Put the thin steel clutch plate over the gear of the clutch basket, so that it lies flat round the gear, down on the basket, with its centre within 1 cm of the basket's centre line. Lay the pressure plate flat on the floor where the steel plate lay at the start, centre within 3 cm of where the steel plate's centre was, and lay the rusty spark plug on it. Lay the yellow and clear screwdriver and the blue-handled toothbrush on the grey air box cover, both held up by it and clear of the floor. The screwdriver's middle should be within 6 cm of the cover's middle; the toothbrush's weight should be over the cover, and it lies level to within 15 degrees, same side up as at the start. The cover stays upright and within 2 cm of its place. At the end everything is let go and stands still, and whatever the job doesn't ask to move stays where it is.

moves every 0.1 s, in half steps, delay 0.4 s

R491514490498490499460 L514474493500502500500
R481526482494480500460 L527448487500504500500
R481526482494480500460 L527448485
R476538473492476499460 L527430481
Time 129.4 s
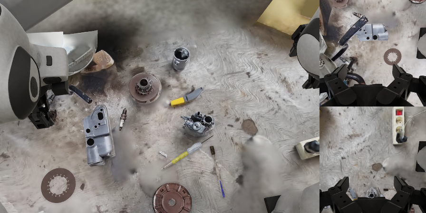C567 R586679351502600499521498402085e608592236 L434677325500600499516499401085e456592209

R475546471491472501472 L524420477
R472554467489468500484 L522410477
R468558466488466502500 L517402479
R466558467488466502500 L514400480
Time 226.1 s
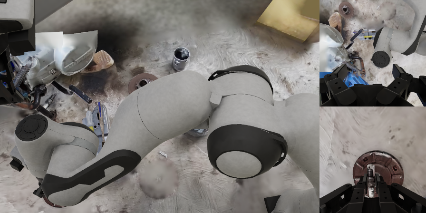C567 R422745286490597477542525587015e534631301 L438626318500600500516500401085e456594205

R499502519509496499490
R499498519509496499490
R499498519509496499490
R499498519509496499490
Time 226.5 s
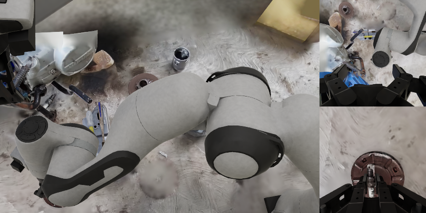C567 R422747286490597477542525587015e534632301 L438626318500600500516500401085e456594205

R499498519509496499490
R499498519509496499490
R499498514507498499490
R500498511
R501498507
R501498503
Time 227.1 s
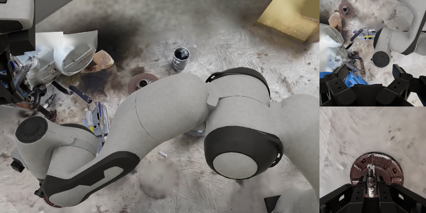C567 R421747287490597479540523589014e533632301 L438626318500600500516500401085e456594205

hold
R503498499
R501498496
R501498496
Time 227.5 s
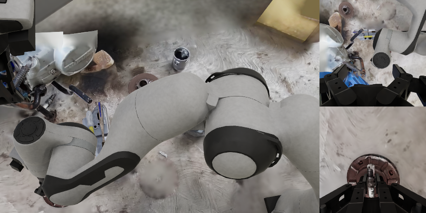C567 R421747289491598481540521589014e533633301 L438626318500600500516500401085e456594205

R501498498
R501498498
R501498498
R501498498
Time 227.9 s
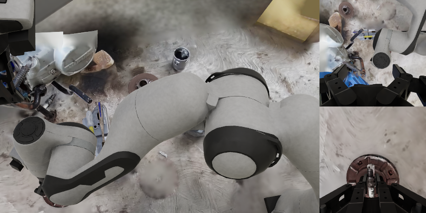C567 R421747289491598481541521589014e533633301 L438626318500600500516500401085e456594205

hold
hold
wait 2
R503500499500500500514
R503500499500500500513
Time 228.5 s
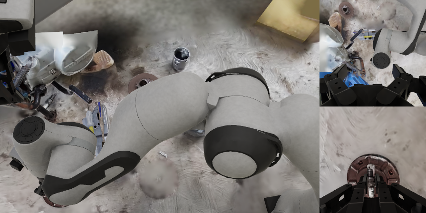C567 R421746289491598481541521589014e533633301 L438626318500600500516500401085e456594205

R503500499500500500513
R503500499500500500507
hold
hold
hold
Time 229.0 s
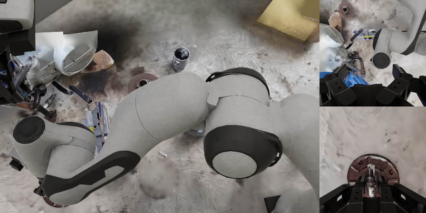C567 R421746289491598481541521589028e533632302 L438626318500600500516500401085e456594205

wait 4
R503474503
R506450507
R520428508502500501506
R537412510504500501506
R549410511504500500506
R559414513
R555424513
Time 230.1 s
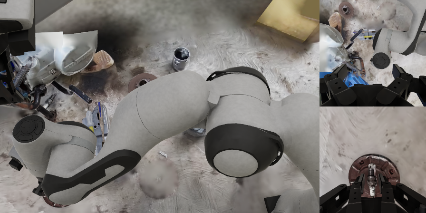C567 R421743289490597480541522589028e535630302 L438626318500600500516500401085e456594205

R549436513500500496500
R539448509
R533456504495502496500
R522470498493502497500
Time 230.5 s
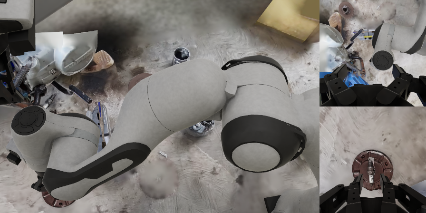C567 R425731291489598483540520590033e540622303 L438626318500600500516500401085e456594205

R517480494493500497500
R512486492492500499500
R510490491494500500500
R508490490494500500500
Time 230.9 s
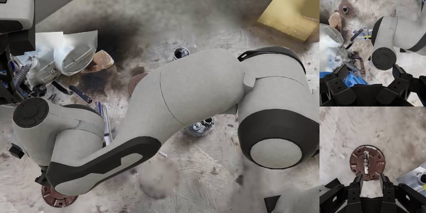C567 R429725294490598484540519590033e544617303 L438626318500600500516500401085e456594205

R508488490494500500500
R507488494
R505490498
R504494501
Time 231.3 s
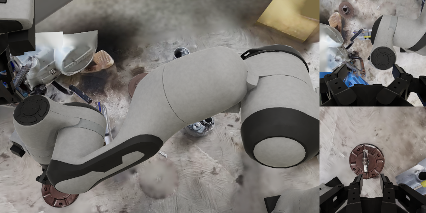C567 R430725294491598483541519589033e545616303 L438626318500600500516500401085e456594205

R503500503
R501504503
R500504500
hold
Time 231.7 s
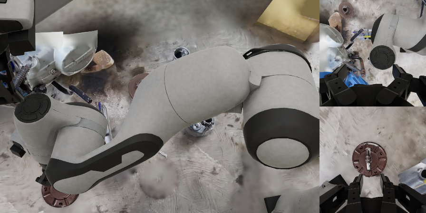C567 R431723293490598481541521589033e546615302 L438626318500600500516500401085e456594205

R496502499
R496502499
R496502499
R496500499
